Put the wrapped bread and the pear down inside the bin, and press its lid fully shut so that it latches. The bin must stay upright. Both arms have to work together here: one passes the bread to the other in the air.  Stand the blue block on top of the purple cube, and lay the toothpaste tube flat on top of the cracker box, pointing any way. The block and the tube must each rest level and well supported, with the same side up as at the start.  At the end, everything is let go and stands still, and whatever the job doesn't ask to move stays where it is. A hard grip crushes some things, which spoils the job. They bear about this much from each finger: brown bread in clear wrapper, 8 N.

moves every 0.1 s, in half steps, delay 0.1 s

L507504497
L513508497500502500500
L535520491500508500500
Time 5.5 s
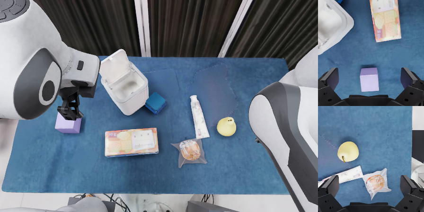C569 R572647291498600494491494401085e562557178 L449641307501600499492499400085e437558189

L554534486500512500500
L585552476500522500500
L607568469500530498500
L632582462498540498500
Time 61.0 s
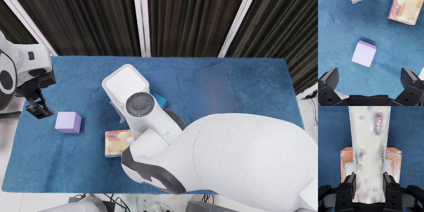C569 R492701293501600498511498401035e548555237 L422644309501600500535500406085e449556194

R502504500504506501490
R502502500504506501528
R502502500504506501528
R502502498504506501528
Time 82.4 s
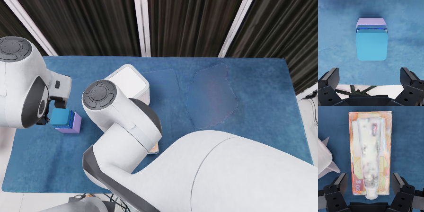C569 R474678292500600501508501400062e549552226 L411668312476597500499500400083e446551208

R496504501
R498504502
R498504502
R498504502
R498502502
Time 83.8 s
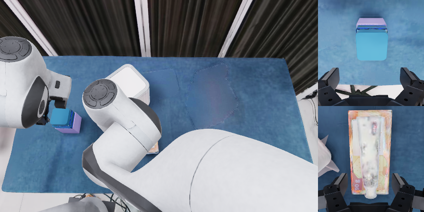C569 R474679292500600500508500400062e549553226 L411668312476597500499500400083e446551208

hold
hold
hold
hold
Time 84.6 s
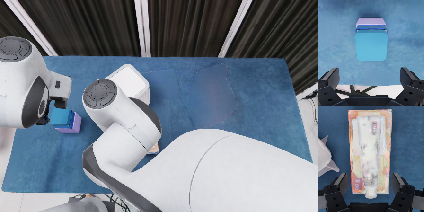C569 R473679292500600500508500400062e549553226 L411668312476597500499499400083e446551209

done
